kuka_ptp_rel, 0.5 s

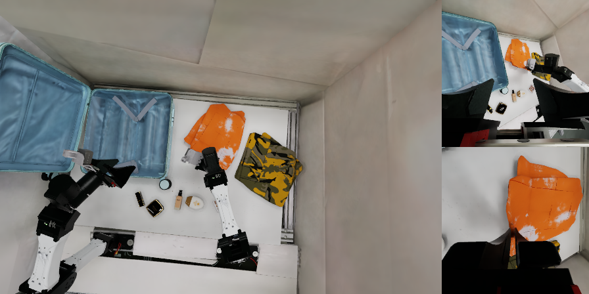R joints 21 110 85 -33 -14 -47, 432 -127 92, 40 41 -82, 90 -37 25, 9. L joints -14 79 96 -43 14 -25, 360 162 370, 79 -44 -42, -22 -85 47, 95. Camera 321 -192 1170, 16 1 -99, 9 -100 1

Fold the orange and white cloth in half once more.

R: PTP_REL {A1 -0.22, A2 -0.07, A3 0.08, A4 -0.24, A5 -0.11, A6 -0.18}
R: GRIP(0.0)
